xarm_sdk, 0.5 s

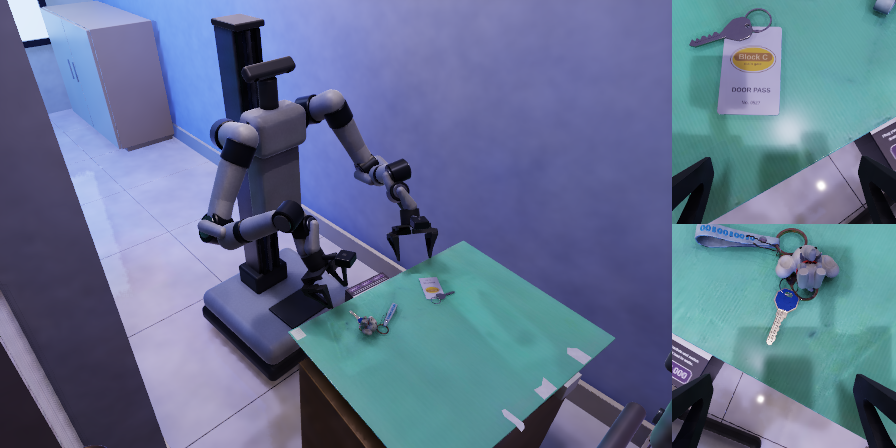R 547 -215 66, 51 19 -84, 35 -94 0, 89. L 582 65 55, 50 -36 -79, -58 -81 0, 90. Base. Camera 1198 -855 907, -59 58 -56, 70 71 0
right.set_servo_cartesian([547.4, -214.6, 65.8, -179.7, -32.8, 20.1])
right.set_gripper_position(839)
left.set_servo_cartesian([582.3, 65.3, 54.6, -180.0, -37.7, -35.7])
left.set_gripper_position(847)
base.move(0.0, 0.0, 0.0)

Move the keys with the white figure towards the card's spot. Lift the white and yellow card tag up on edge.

right.set_servo_cartesian([547.4, -214.5, 65.9, -179.7, -32.8, 20.1])
left.set_servo_cartesian([582.3, 65.6, 54.4, -180.0, -37.7, -35.7])
left.set_gripper_position(845)
base.move(22.9, 5.7, 0.0)
